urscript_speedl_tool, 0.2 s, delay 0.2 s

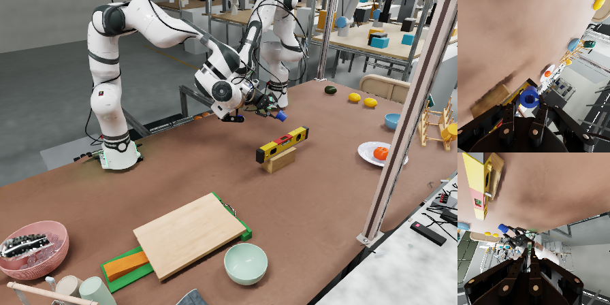R 47 556 1241, 21 51 83, -98 7 20, 10. L 237 679 1393, 78 46 -43, 61 -71 35, 48. Camera 857, -1 55 84, 100 1 0

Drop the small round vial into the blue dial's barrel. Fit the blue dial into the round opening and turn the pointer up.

speedl(in_tool([-0.046, -0.081, 0.065, 0.06, -0.21, 0.14]), a=5) # right
rq_move(254) # right
speedl(in_tool([-0.070, -0.021, -0.027, -0.23, -0.34, 0.54]), a=5) # left
rq_move(233) # left
